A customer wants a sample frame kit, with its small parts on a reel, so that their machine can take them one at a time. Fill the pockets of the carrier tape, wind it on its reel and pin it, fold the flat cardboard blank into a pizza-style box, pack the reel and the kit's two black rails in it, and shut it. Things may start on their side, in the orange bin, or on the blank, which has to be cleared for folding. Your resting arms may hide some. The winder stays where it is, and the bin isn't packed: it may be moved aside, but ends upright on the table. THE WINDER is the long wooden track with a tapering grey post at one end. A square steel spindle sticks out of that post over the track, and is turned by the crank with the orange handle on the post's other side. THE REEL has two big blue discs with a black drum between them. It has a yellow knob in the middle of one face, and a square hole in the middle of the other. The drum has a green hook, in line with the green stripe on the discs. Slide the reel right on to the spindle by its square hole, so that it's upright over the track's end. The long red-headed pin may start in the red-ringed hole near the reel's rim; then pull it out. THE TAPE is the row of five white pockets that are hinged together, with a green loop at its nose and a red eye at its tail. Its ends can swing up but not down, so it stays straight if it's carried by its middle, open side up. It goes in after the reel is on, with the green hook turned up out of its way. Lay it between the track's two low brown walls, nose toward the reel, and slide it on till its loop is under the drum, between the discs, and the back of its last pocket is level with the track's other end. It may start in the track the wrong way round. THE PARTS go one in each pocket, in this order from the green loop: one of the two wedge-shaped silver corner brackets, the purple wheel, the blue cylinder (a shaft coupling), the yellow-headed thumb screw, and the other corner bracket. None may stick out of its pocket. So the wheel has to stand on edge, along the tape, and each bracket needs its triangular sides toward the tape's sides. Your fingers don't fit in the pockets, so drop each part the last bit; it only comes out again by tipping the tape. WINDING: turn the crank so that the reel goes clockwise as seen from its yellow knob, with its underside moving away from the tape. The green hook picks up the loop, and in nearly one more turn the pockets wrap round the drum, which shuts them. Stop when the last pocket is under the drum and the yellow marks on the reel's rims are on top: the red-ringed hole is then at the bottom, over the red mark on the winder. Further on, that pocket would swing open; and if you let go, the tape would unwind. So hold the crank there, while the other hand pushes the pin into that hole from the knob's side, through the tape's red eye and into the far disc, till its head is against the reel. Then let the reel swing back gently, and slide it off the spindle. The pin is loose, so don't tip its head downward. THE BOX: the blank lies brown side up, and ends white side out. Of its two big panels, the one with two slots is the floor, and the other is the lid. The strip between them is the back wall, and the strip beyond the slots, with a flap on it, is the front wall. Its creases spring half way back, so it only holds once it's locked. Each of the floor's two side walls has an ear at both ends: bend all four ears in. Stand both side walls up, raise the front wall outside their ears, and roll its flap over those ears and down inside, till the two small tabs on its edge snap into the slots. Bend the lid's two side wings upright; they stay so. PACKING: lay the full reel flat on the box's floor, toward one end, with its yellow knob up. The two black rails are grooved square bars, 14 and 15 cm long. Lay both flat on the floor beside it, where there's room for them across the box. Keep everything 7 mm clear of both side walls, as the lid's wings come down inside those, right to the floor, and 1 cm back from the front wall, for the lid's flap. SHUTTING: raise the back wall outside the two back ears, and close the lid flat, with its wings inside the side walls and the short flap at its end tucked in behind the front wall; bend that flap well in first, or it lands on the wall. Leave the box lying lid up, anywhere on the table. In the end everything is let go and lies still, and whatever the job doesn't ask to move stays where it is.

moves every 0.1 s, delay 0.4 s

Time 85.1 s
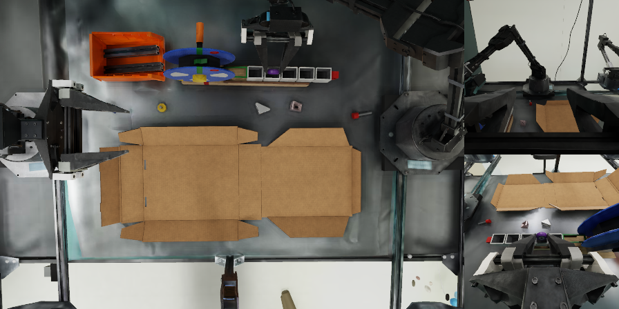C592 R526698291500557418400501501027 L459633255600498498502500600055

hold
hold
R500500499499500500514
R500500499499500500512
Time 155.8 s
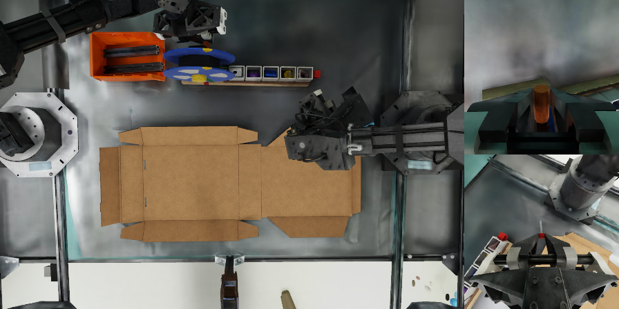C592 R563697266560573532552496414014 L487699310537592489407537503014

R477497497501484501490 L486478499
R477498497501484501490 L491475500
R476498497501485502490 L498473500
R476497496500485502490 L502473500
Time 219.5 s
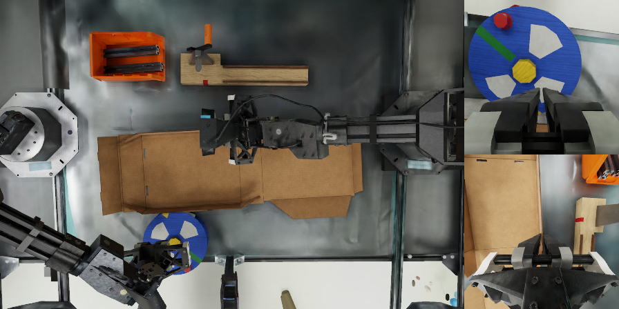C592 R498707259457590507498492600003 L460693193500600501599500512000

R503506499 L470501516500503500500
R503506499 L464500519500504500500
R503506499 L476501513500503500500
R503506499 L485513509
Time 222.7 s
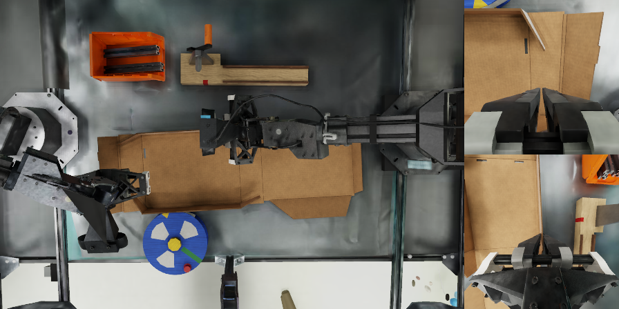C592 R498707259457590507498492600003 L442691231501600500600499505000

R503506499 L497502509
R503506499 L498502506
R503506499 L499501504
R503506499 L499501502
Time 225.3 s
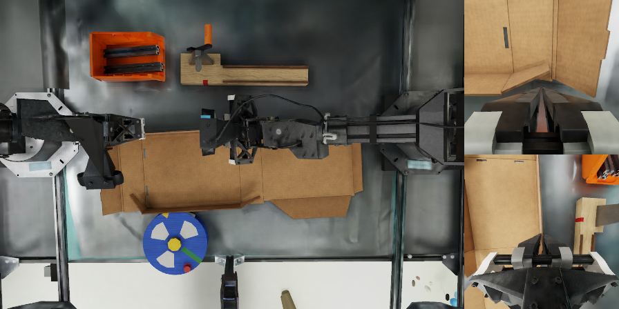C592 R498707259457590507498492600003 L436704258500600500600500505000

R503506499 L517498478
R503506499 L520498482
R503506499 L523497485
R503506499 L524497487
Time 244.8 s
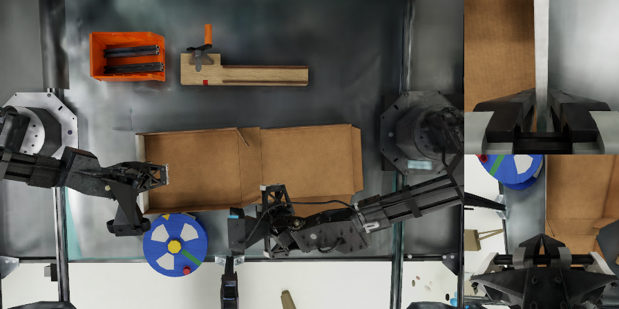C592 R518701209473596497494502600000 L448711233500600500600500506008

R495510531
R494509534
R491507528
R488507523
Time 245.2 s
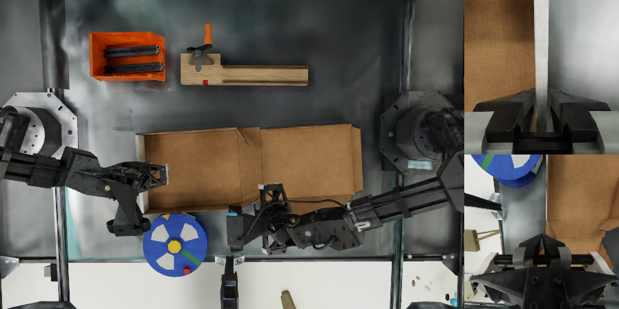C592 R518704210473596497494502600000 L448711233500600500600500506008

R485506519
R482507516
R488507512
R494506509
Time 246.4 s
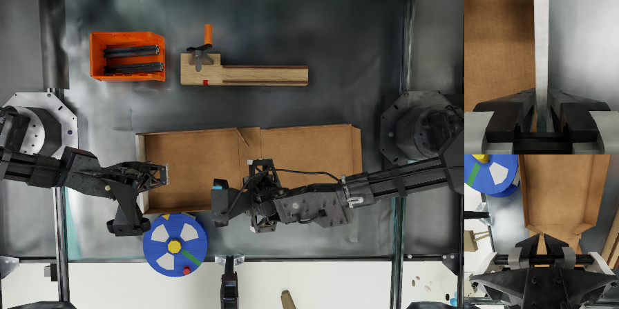C592 R513696222476597499496500600020 L448711233500600500600500506008

R533506492505500494500
R533506492505499494500
R537508493505500493500
R541508490506500492500
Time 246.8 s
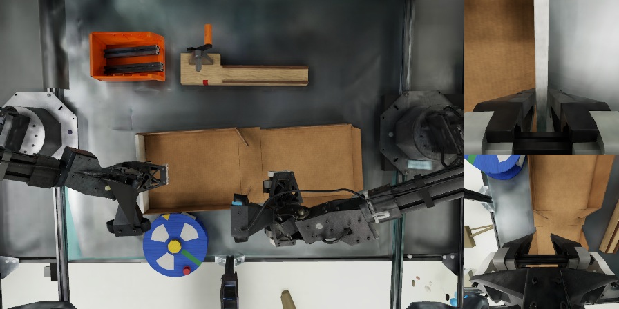C592 R525693217482598504496495600045 L448711233500600500600500506008

R533507493505500494500
R529506495505500495500
R526506497504500495500
R524506497504500495500
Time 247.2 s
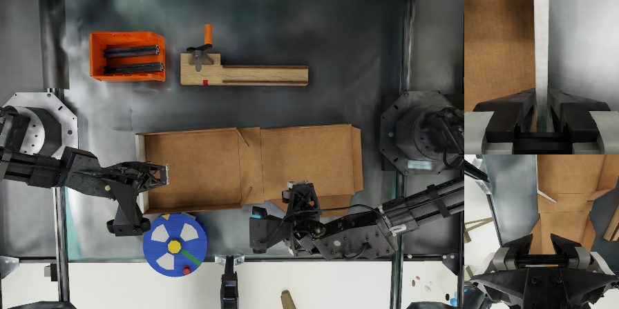C592 R536695212488599508496491600045 L448711233500600500600500506008

R521506498504500495500
R518506499503500496500
R515506501503500496500
R514506502503500497500
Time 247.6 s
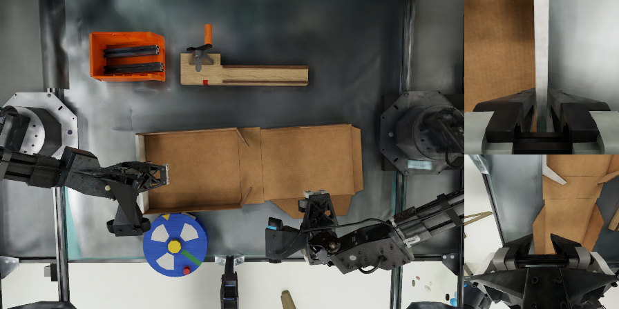C592 R545695209493599512496488599045 L448711233500600500600500506008

R513505502503501497500
R513505501503500497500
R512505502503500497500
R511505502502500497500
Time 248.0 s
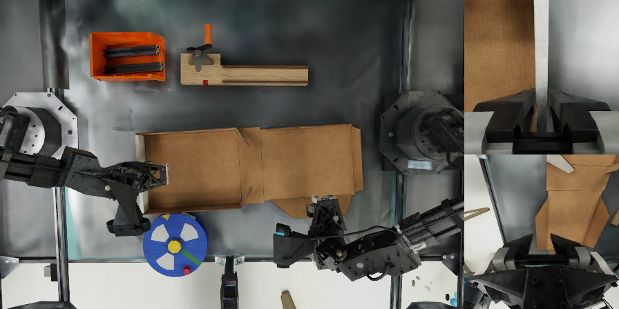C592 R550696207496599514495486599045 L448711233500600500600500506008

R508505504502500498500
R506505505
R505505505
R504504505
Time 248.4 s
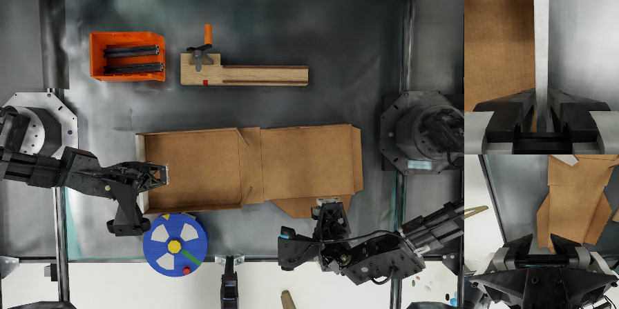C592 R553696206497599515495484599045 L448711233500600500600500506008

R504504505
R503504504
R502503503
R501502501
hold
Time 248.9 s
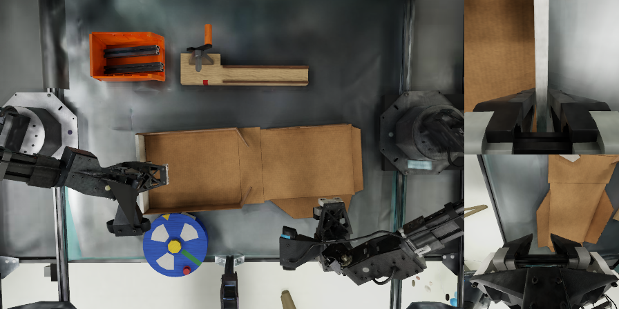C592 R554697206498599516495484599045 L448711233500600500600500506008

hold
R501509500
R501517500
R501523500
R501526500
R501518500
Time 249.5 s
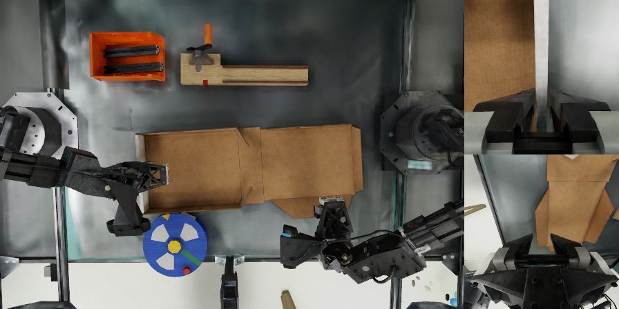C592 R554697207499599517495483598045 L448711233500600500600500506008

R501516500
R501516500
R501517501
R501513500
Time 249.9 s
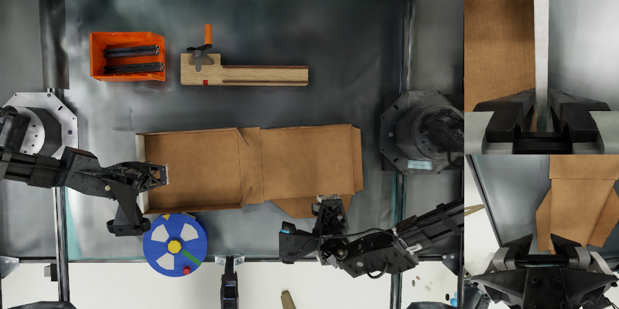C592 R554704207499599517495483598045 L448711233500600500600500506008

R501511500
R501510500
R501511501
R501511501
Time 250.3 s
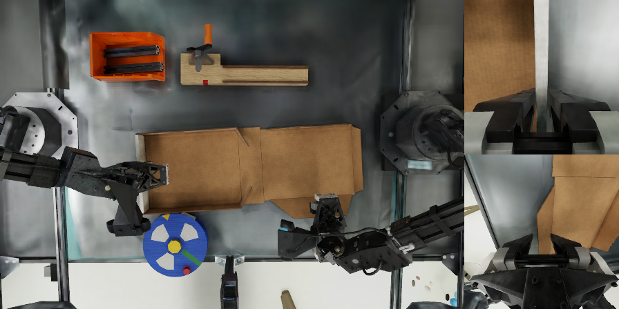C592 R555709207498599517495483598045 L448711233500600500600500506008

R501511500
R501510501
R501507501
R501505501
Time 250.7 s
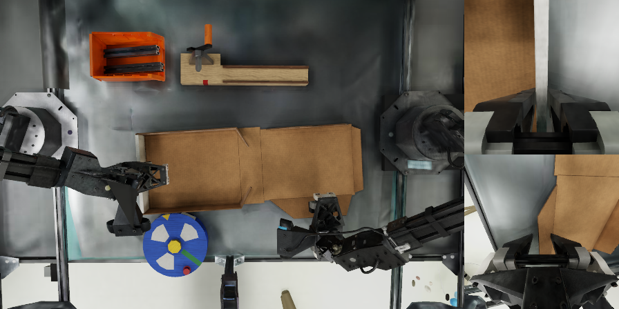C592 R555711207498599517495483598045 L448711233500600500600500506008

R501503501
R501503500
R501503500
R501503500
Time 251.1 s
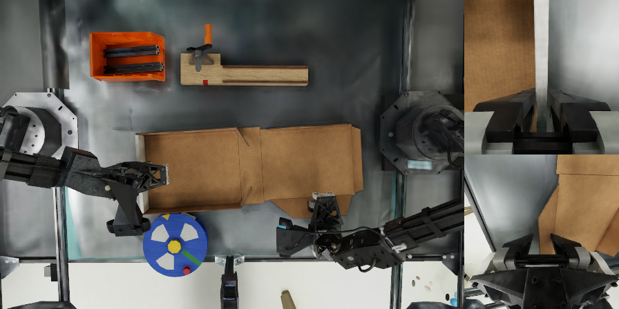C592 R555713207498599517495483598045 L448711233500600500600500506008

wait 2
R500501506507500499479
R500500511513500500479
R500496510510500500481
R498494507505500500489
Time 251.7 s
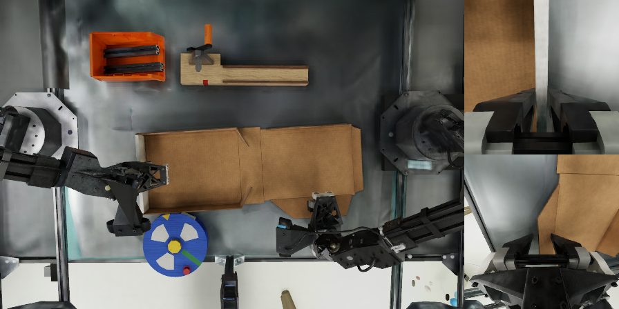C592 R555714207499599517495483598045 L448711233500600500600500506008

R497493507495501500489
R498492508489501499490
R497490509484502499489
R497491510483502499490 L498501500
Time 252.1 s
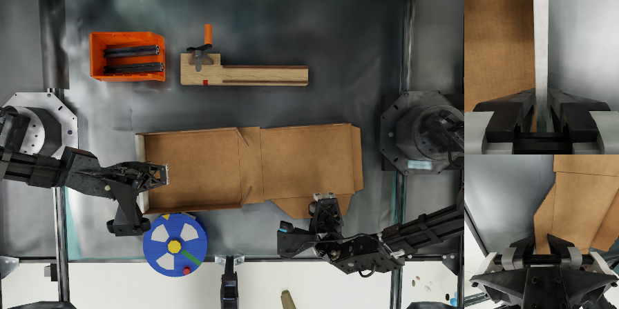C592 R555713209499596527494473596024 L448711233500600500600500506008

R497492511484502499490 L498501500
R497493511484502499492
R497494511484502499493
R498495510485502499494
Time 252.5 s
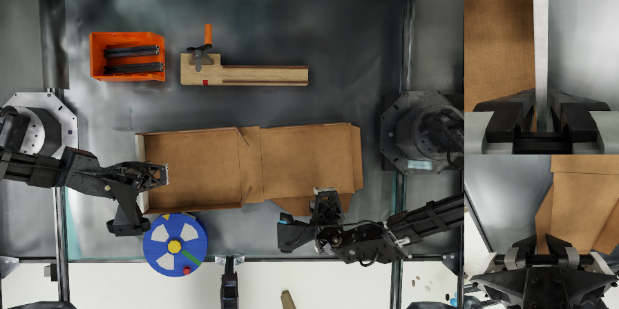C592 R555710210500599511493489599017 L448711233500600500600500506008

R498496508488502500500
R498497507489502500490
R498497507489501500491
R499497506488501500495
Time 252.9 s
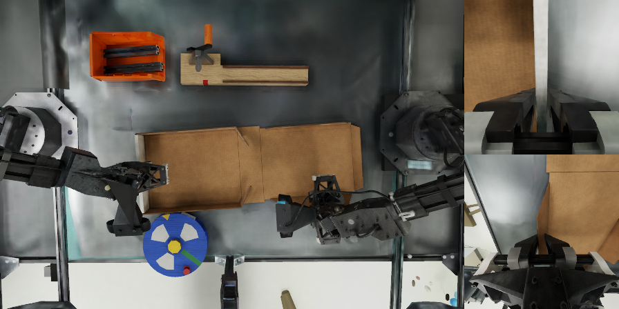C592 R555709214502600493493507600010 L448711233500600500600500506008

R499498504492501500500
R499498502496501500500
R499497501
R500498501
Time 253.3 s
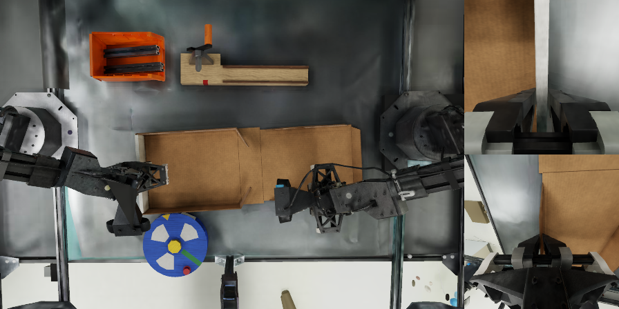C592 R555708216502598480494520598003 L448711233500600500600500505008

R499498501
R499498501
R499497501
R500498501
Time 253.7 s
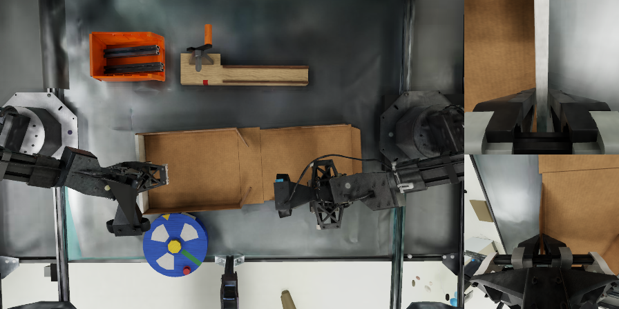C592 R555708216503597477495523597003 L448711233500600500600500505008

hold
hold
hold
hold
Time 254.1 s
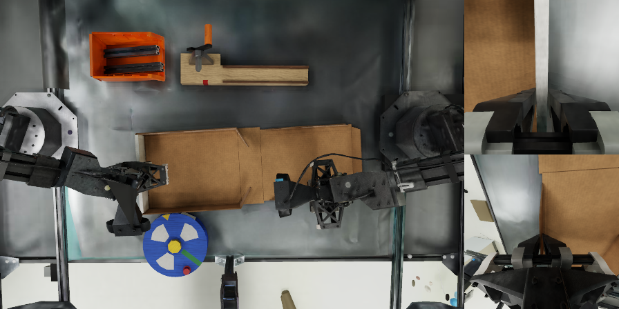C592 R555708216502597477495524597003 L448711233500600500600500505008

R499500500500500500518
R499500500500500500518
R500500500500500500513
hold
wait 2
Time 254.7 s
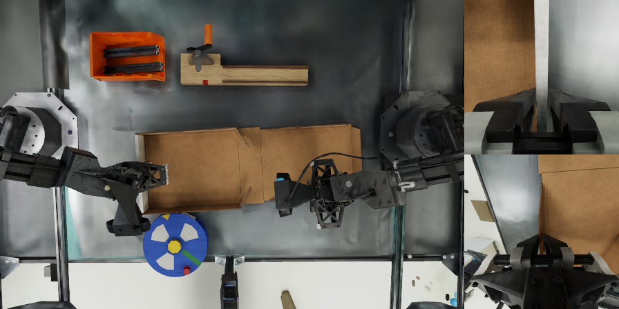C592 R555708217503597476495524597018 L448711233500600500600500505008

hold
R500483500
R500465500
R508458505503499503510
R517460512505499506510
R526476517508499508506
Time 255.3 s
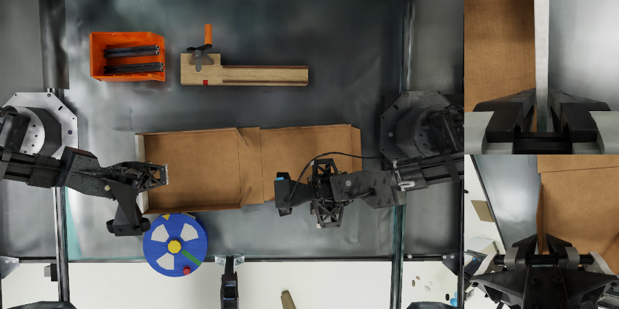C592 R555707217503597477495524597019 L448711233500600500600500505008

R534493520509498507500
R536502521510498507500
R524503515507498505500
R524504515507498505500
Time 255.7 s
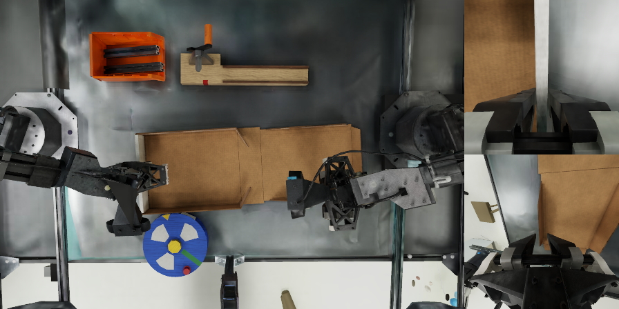C592 R559694220498598480495520598028 L448711233500600500600500505008

R528504519508499506500
R533505521510498507500
R524504515508497505500
R512504508508476503500
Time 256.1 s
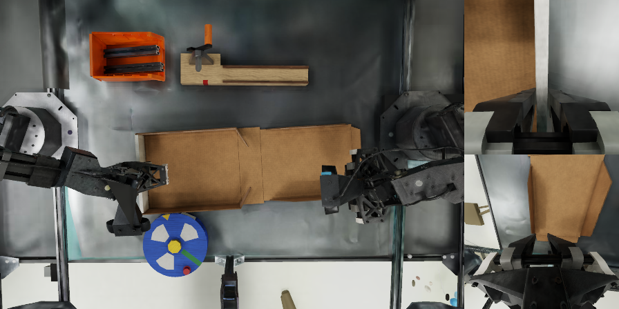C592 R570693227490599490494509599029 L448711233500600500600500505008

R503503504510456501500
R501503502512444500500
R500503501512443500500
R500503500512443500500
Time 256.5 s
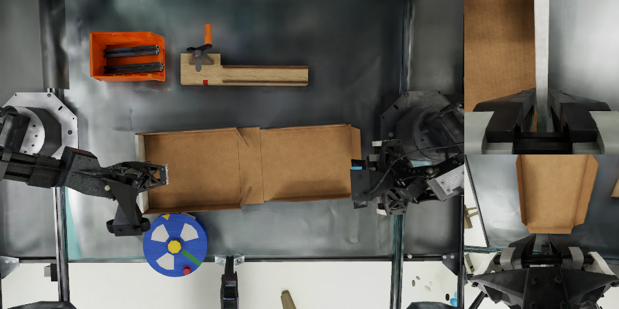C592 R579693232483598497488501599029 L448711233500600500600500505008

R500503499512442500500
R500503499512442500500
R500502499512442500500
R506512500508464499500
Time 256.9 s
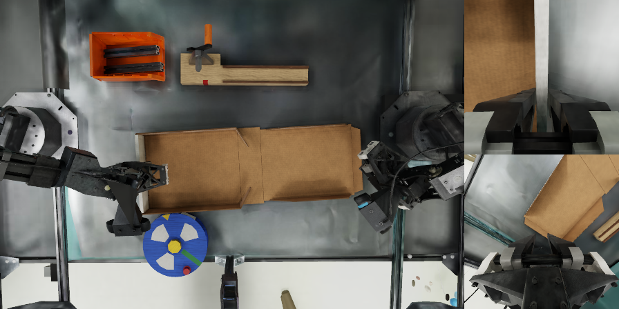C592 R579693233482598498422487561029 L448711233500600500600500505008

R513523499504486499500
R515530500502496498500
R513531500502498498500
R508522501
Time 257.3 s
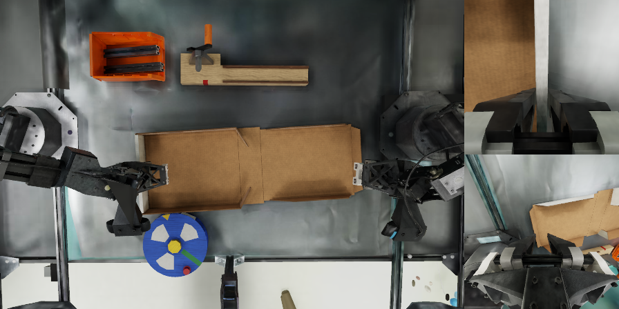C592 R579694233482598499402482503029 L448711233500600500600500505008

R504520500
R502520500
R502520501
R502514501
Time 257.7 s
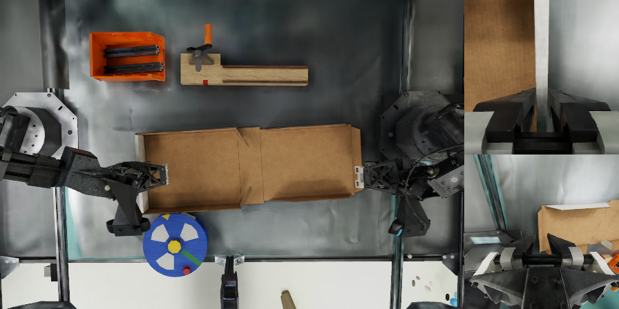C592 R583703233482598499402482495029 L448711233500600500600500505008

R503513501
R502513501
R503513501
R503512501
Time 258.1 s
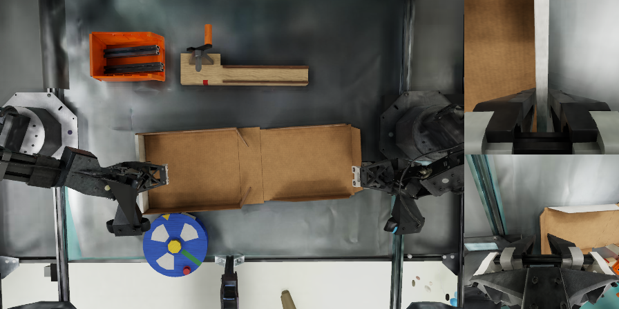C592 R583708233482598499402482495029 L448711233500600500600500505008

R502512501
R502512501
R502510501
R503507502
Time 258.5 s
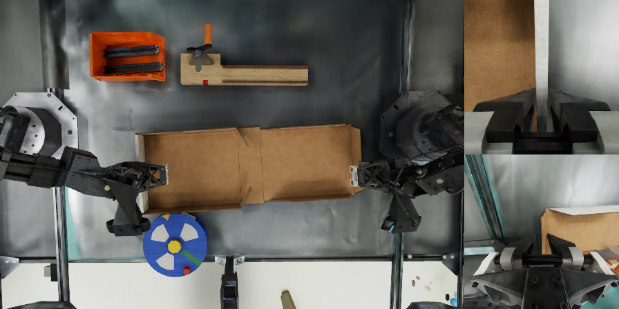C592 R583711233482598499402482495029 L448711233500600500600500505008

R503505502
R503505502
R503505502
R504504502
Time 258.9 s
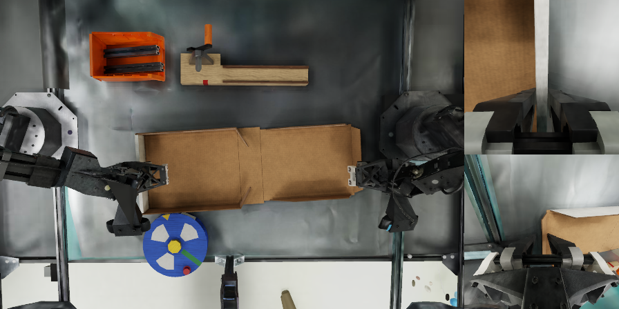C592 R583713233482598499402482495029 L448711233500600500600500505008

R502503501
R502502501
hold
hold
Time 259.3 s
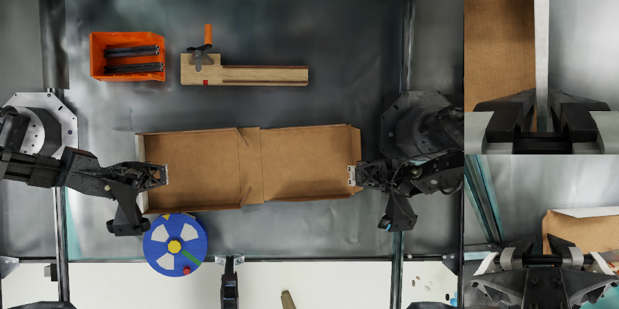C592 R583714233483598499402483495029 L448711233500600500600500505008

hold
R496500499500500501491
R491499498500500501491
R488499498500501502494
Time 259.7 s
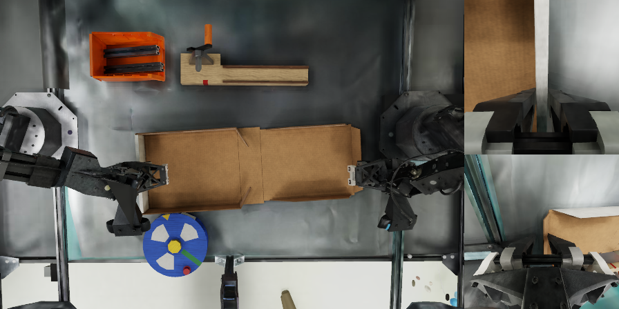C592 R584714233483599500402483495029 L448711233500600500600500505008

R487498497
R488498497
R487497496
R486496496498501503500
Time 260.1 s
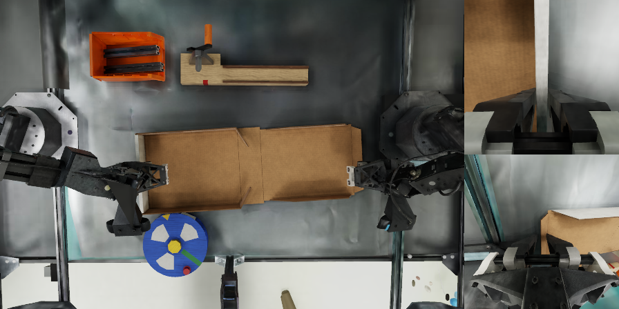C592 R583714233483598500402483494021 L448711233500600500600500505008

R486496497499500503500
R487496496499500503500
R490496496499500497493
R492496497499500490493
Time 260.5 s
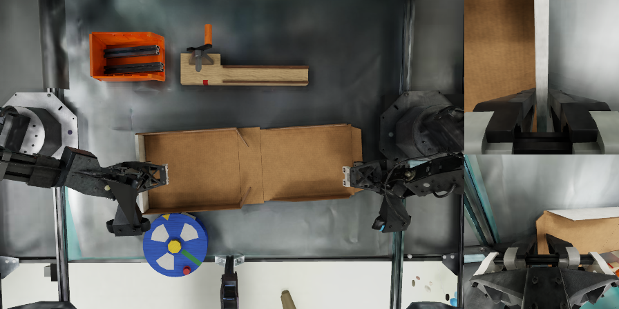C592 R581715233483598501402483495021 L447711233500600500600500505008

R492495497499502486495
R493495498499503485500
R493495497500503486494
R493496497500502486494
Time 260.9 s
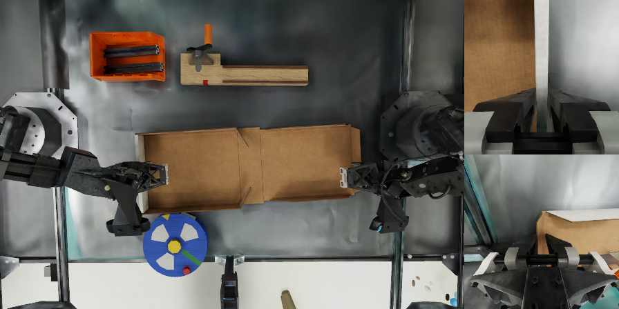C592 R580715233488599501401488492015 L447711233500600500600500505008

R494496498500501486500
R493495498499501487500
R493495498499502488491
R493495498499502488491
